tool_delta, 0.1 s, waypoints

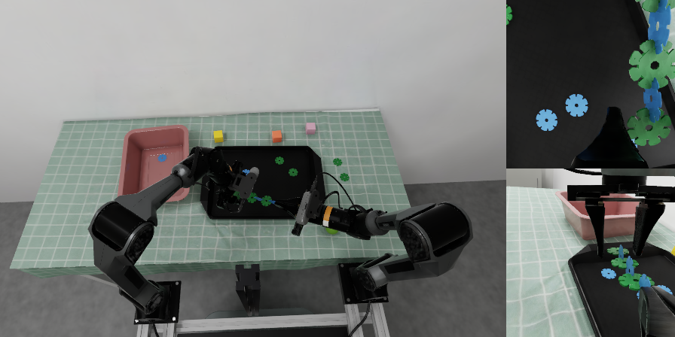R 69 785 327, -87 30 38, 35 -14 92, 1. L -52 815 374, 31 95 3, -36 14 -92, 47. Camera 932, -1 87 49, 100 1 0

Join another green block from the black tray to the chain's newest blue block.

R501500500500500501499 L492500498500499500501
